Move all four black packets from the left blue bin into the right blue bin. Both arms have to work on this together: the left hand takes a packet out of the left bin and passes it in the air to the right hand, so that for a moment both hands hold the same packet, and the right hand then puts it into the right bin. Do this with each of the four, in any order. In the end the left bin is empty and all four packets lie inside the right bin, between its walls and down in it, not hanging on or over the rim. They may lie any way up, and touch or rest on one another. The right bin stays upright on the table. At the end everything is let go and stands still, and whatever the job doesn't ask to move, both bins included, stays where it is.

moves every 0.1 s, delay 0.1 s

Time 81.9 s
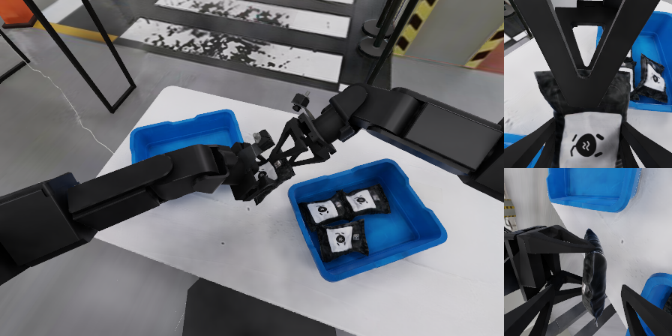C560 R517600319428564475561576522067e615558288 L512608316574562527536499407058e404572276

R491510493 L502496501
R494508495 L502496501
R497506496 L502496501
R498506497 L502495501
R498506497 L501495502
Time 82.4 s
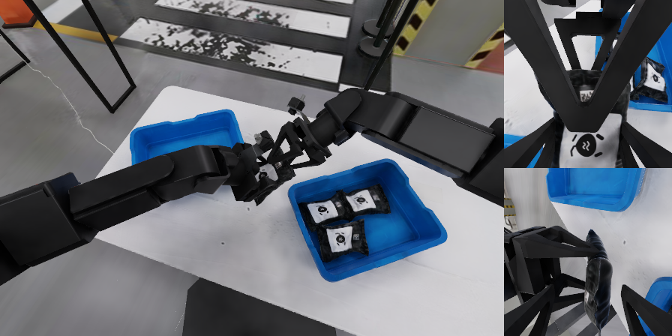C560 R515601318428564474560577522067e614559288 L513608316573562528536499407058e405572277

R498506497 L501496501
R498506497 L501497500
R498503498 L501497499
L500498499
L500498500
